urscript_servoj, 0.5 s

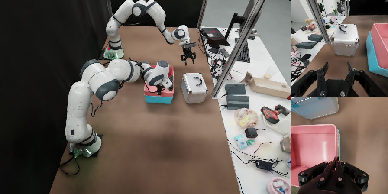R joints 15 22 25 -113 -4 137 41, 473 -115 148, -2 12 -99, 0 -99 -12, 4. L joints 1 42 -16 -89 -58 142 109, 752 257 155, 26 -72 -64, -95 -30 -5, 70. Camera 431 -981 1180, -5 62 -78, 100 8 0
servoj([0.2686, 0.3796, 0.4400, -1.9751, -0.0769, 2.3852, 0.7211]) # right
rq_move(242) # right
servoj([0.0211, 0.7262, -0.2880, -1.5587, -1.0087, 2.4760, 1.8952]) # left
rq_move(52) # left

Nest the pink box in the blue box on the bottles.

servoj([0.2678, 0.3751, 0.4405, -1.9810, -0.0747, 2.3892, 0.7192]) # right
rq_move(181) # right
rq_move(226) # left
